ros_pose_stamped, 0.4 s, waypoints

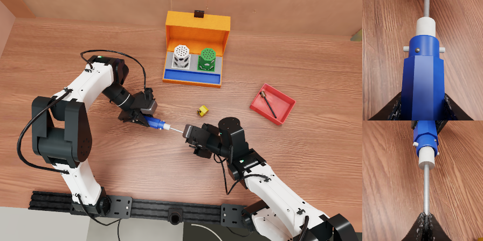R 246 -25 100, 37 75 -55, 93 -26 27, 5. L 286 116 94, -35 -63 -69, -94 23 26, 32. Camera 56 -8 814, 32 2 -95, 7 -100 1
right_pose: {position: {x: 0.2459, y: -0.0255, z: 0.1002}, orientation: {x: -0.661, y: -0.581, z: -0.439, w: 0.182}}
right_gripper: {position: 0.0051}
left_pose: {position: {x: 0.2861, y: 0.1156, z: 0.0936}, orientation: {x: 0.605, y: -0.692, z: 0.134, w: 0.370}}
left_gripper: {position: 0.0320}

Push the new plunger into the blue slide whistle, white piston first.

right_pose: {position: {x: 0.2453, y: -0.0234, z: 0.0910}, orientation: {x: -0.671, y: -0.581, z: -0.424, w: 0.179}}
right_gripper: {position: 0.0000}
left_pose: {position: {x: 0.2850, y: 0.1158, z: 0.0933}, orientation: {x: 0.606, y: -0.692, z: 0.135, w: 0.370}}
left_gripper: {position: 0.0000}
